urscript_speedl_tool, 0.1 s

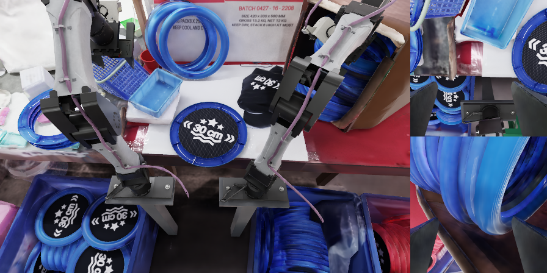R 438 491 586, 31 79 53, 59 -60 54, 87. L -272 443 544, 1 88 47, 100 1 -4, 87. Camera 762, -2 84 54, 100 3 0

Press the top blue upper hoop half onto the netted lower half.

speedl(in_tool([0.002, -0.008, 0.036, 0.00, 0.00, 0.00]), a=5) # right
rq_move(0) # right
speedl(in_tool([0.000, 0.000, 0.000, 0.00, 0.00, 0.00]), a=5) # left
rq_move(0) # left
